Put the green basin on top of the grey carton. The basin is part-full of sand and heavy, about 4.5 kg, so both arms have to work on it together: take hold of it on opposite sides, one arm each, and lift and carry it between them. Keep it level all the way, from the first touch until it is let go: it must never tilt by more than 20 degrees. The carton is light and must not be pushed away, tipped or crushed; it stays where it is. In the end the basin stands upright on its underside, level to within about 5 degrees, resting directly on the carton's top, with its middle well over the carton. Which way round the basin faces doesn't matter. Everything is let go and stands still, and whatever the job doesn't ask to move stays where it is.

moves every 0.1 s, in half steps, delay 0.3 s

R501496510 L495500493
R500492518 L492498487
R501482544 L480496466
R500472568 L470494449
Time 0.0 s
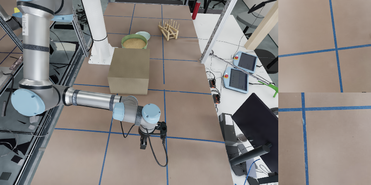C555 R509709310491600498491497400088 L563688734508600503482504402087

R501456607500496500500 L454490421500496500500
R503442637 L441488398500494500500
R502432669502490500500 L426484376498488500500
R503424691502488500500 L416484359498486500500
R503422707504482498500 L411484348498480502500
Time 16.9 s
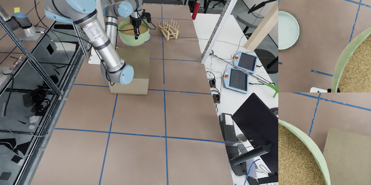C555 R498669492499600505518505402008 L486670554500600496519496402010

R477500410502518500493 L516496403498520500490
R477500410502518500493 L516496403498520500490
R477498410502516500493 L514496404498518500490
R479498410502516500493 L512496404498516500490
R481498412502514500493 L510496402498514500490
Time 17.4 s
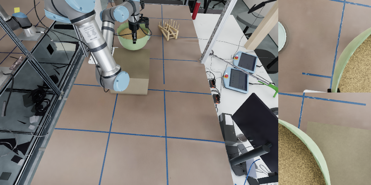C555 R494669479500600505509505401008 L489670541500600496509496401010

R483498411500512500493 L508496402498512500490
R485498411500510500493 L506496403498510500490
R487498411500508500493 L504496403498508500490
R491498410 L500496401498506500490
R493498410 L498496402
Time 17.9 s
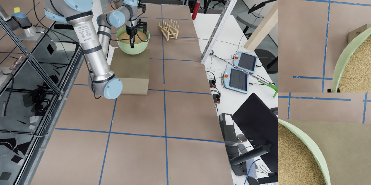C555 R491669465500600505501505400008 L491670528500600496501496400010

R493500410 L496496402
R495500412 L496496402
R495500412 L494496404
R496498414 L494494404
R494500418 L493496410
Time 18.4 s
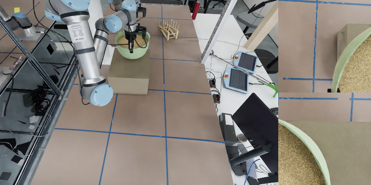C555 R490669452500600505498505400008 L491670515500600496499496400010

R493502424 L492498414
R492510434 L493506424
R493516442 L492512434
R495522456 L494518448
R496526468 L495522458
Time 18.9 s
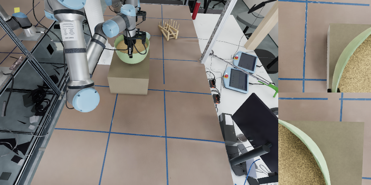C555 R489669439500600505498505400008 L490670502500600496498496400010

R498528480 L496522470
R499528488 L497522478
R499526492 L498520486
R500524496 L499518488
R500520498 L499516492
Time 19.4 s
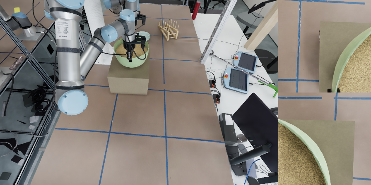C555 R488672433500600505498505400008 L490673496500600496498496400010

R500516498 L499512492
R500512498 L499508494
R500508500 L497506494
R498506500 L497504494
R498504500 L497502494
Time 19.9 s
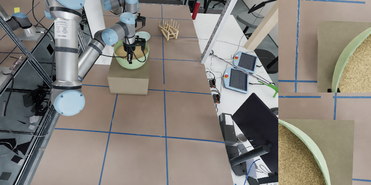C555 R488675432500600505498505400008 L490676495500600496498496400010

L497502494
L497502494
L497502494
L497502494
L497502494
L497502494
L497502494
L497502494
L497502494
R498502500502500500539 L497502494498500500536
R498502500502500500539 L497500494498500500536
R498502500502500500539 L497500494498500500536
R498502500500500502539 L497500494498500500536
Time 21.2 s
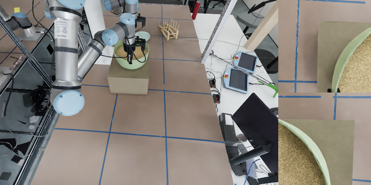C555 R488676432500600505498505400008 L490676495500600496498496400010

R497500492498500502524 L498498500500500500524
R497496492498500502509 L498494500500500500509
R499480492 L498480502
R499466492 L498466502
R499444492 L500442502
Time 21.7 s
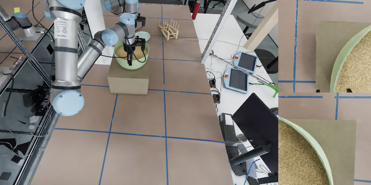C555 R488676433500600506499506400047 L490676494500600494498494400046

R499426492 L500424504
R499418492 L503416506
R499414492 L503412506
R499426492 L503424506
R499436492 L502434504
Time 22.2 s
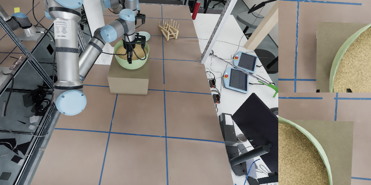C555 R488671432500600506499506400046 L489671494500600494498494400046

R499458494 L502454504
R499474494 L502472502
R500486496 L502484502
R500494496 L502492500
L502496500
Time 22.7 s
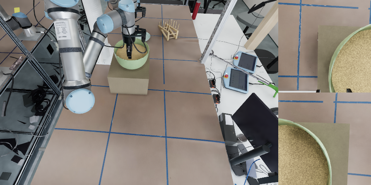C555 R488659432500600506499506400046 L489659495500600494498494400046

hold
hold
hold
hold
hold
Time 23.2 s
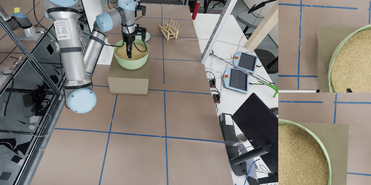C555 R488657431500600506499506400046 L489658495500600494498494400046

hold
hold
hold
hold
hold
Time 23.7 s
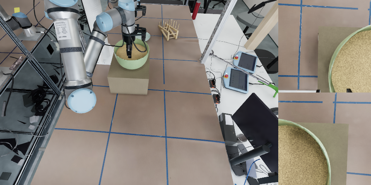C555 R488657431500600505499505400046 L490658495500600495498495400046

hold
hold
hold
hold
hold
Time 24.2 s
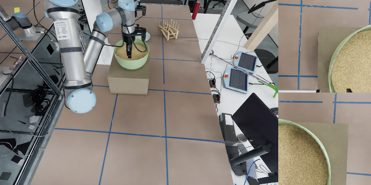C555 R488658431500600506499506400046 L490658495500600495498495400046

done
